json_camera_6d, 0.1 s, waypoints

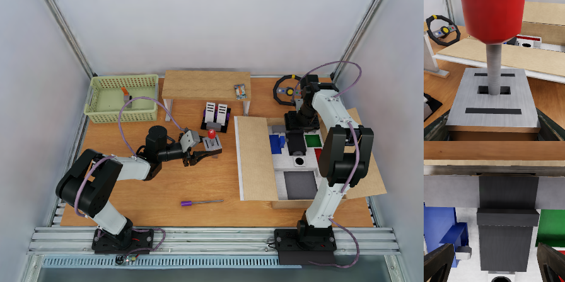R 321 -41 1012, 0 43 90, 100 -1 1, 70. L -19 19 936, 94 -13 32, 29 82 -50, 56. Camera 961, 0 -50 -86
{"right": {"position": [0.321, -0.041, 1.012], "rotation": [-0.017, -0.903, 0.429, 1.000, -0.013, 0.012], "gripper": 0.070}, "left": {"position": [-0.019, 0.019, 0.936], "rotation": [0.197, -0.559, -0.806, 0.289, 0.818, -0.497], "gripper": 0.056}}

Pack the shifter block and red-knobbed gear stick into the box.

{"right": {"position": [0.258, -0.048, 0.951], "rotation": [-0.243, -0.903, 0.353, 0.968, -0.203, 0.149], "gripper": 0.070}, "left": {"position": [-0.020, 0.018, 0.936], "rotation": [0.200, -0.555, -0.807, 0.292, 0.820, -0.492], "gripper": 0.041}}
